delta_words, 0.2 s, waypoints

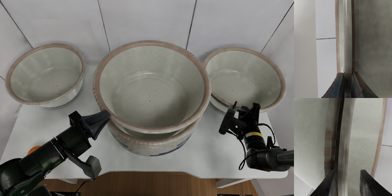R 371 653 332, 22 40 89, 9 -91 39, 21. L -114 444 209, 68 16 71, -11 99 -12, 8. Camera 804, -1 86 51, 100 1 0

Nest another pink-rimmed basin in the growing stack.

R right 2 up 4 away 4 tipaway 1 close 1 L left 1 down 45 near 1 tipaway 1 close 8
